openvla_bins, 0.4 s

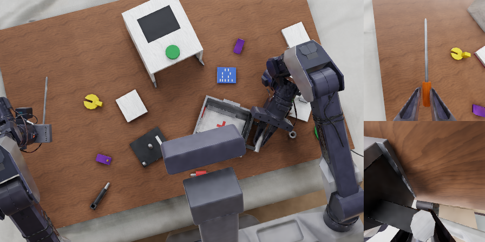R 219 58 1282, -40 85 36, 92 35 20, 15. L -387 24 1254, 15 -10 98, 99 0 -15, 14. Camera 1342, 0 -15 -99

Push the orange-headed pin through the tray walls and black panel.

128 128 128 128 128 128 0 161 144 117 129 140 133 0
